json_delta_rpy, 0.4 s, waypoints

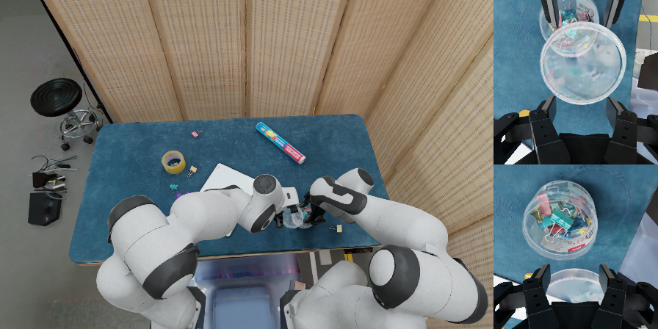R 343 -240 120, -5 44 -90, -99 -16 -2, 55. L 323 -132 139, 7 -23 -97, -98 -18 -3, 55. Camera -94 -7 1252, 50 1 -87, 3 -100 1

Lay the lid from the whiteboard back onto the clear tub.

{"right": {"position": {"x": 23.3, "y": -47.4, "z": -6.0}, "rotation": {"roll": 1.9, "pitch": 1.9, "yaw": -0.4}}, "left": {"position": {"x": 27.8, "y": -65.3, "z": -10.0}, "rotation": {"roll": 1.7, "pitch": 1.7, "yaw": -1.1}}}
